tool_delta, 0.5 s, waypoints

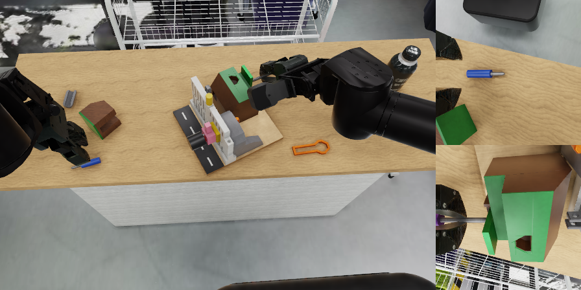R 119 666 533, -30 74 60, -33 -67 66, 7. L -295 666 320, 20 98 6, -31 0 95, 35. Camera 827, 0 89 45, 100 0 0

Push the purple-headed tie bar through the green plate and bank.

R509505499524500501493 L500500500500500500499
